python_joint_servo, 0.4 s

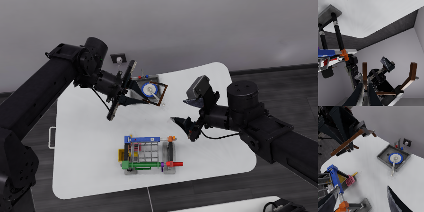R joints 19 81 38 9 -33 -5, 327 -96 201, 44 74 -51, 72 -63 -29, 73. L joints -21 128 110 -67 59 -72, 364 -1 216, -31 -81 -51, 82 -49 29, 5. Camera 135 -7 743, 37 -5 -93, -13 -99 0
right.servo_j([0.332, 1.420, 0.665, 0.149, -0.582, -0.086])
right.gripper.move(0.073)
left.servo_j([-0.374, 2.240, 1.915, -1.163, 1.026, -1.261])
left.gripper.move(0.005)

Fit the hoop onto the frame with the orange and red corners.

right.servo_j([0.398, 1.380, 0.630, 0.409, -0.507, -0.458])
left.gripper.move(0.000)
